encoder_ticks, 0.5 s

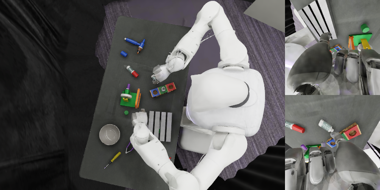R joints 71 -68 -3 126 -133 24 -14, 349 -157 96, 26 -18 -95, -81 -58 -11, 39, tips -53 -65 200, -51 -113 198, -28 -72 101, -7 -73 95, 13 -82 86. L joints 125 -49 -44 100 -107 3 32, 405 140 169, 1 1 -100, 48 -88 0, 67, tips -56 53 199, -54 133 198, -26 75 101, -7 77 96, 12 80 85. Camera 393 244 1402, 3 -20 -98, -99 -14 0
2855,1278,2014,3483,531,2318,1893,39,-53,-65,200,-51,-113,198,-28,-72,101,-7,-73,95,13,-82,86,3468,1491,1551,3191,831,2086,2413,67,-56,53,199,-54,133,198,-26,75,101,-7,77,96,12,80,85

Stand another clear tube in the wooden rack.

2946,1375,1859,3423,416,2391,1889,42,-53,-66,199,-51,-113,198,-28,-72,101,-7,-73,95,13,-82,86,3468,1491,1551,3191,831,2086,2413,70,-56,53,199,-54,133,198,-26,75,101,-7,77,96,12,80,85
